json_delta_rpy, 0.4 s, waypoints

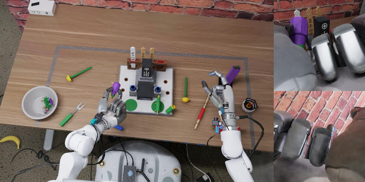R 501 -243 310, 57 82 8, -82 55 16, 40, tips -27 -139 241, -24 -186 241, -2 -142 143, 18 -144 136, 36 -150 126. L 443 124 257, 96 -12 27, 9 -74 -67, 26, tips -45 146 231, -45 180 232, -14 143 136, 7 145 130, 26 151 122. Camera -9 -10 1352, 38 4 -92, 10 -100 0

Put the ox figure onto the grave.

{"right": {"position": {"x": 3.7, "y": -54.6, "z": 7.6}, "rotation": {"roll": 13.9, "pitch": 3.0, "yaw": 14.9}, "grip": 0.45, "thumb": {"thumb_x": 0.3, "thumb_y": -0.8, "thumb_z": -0.2}, "index": {"index_x": 0.3, "index_y": 0.9, "index_z": -0.2}, "middle": {"middle_x": 0.1, "middle_y": 0.1, "middle_z": 0.1}, "ring": {"ring_x": 0.0, "ring_y": -0.1, "ring_z": -0.1}}, "left": {"position": {"x": 8.0, "y": -13.5, "z": -52.4}, "rotation": {"roll": -18.4, "pitch": 16.5, "yaw": 3.5}, "grip": 0.18, "thumb": {"thumb_x": -0.2, "thumb_y": -0.3, "thumb_z": 0.1}, "index": {"index_x": 0.0, "index_y": 0.1, "index_z": 0.0}, "middle": {"middle_x": 0.0, "middle_y": 0.1, "middle_z": -0.1}, "little": {"little_x": 0.0, "little_y": 0.1, "little_z": -0.1}}}
